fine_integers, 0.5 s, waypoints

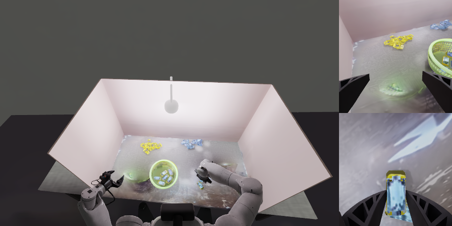R 392 -214 28, 3 -5 -100, -67 -74 2, 27. L 366 411 229, 76 -31 -56, -39 -92 -3, 90. Camera -52 13 1322, 68 2 -73, 1 -100 -2
39223,-21385,2805,28987,-11157,748,2710,36636,41078,22922,25843,-5489,13725,8980

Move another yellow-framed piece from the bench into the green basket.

40135,-17583,10539,29753,-8712,1485,1396,36636,41078,22922,25843,-5489,13725,8980
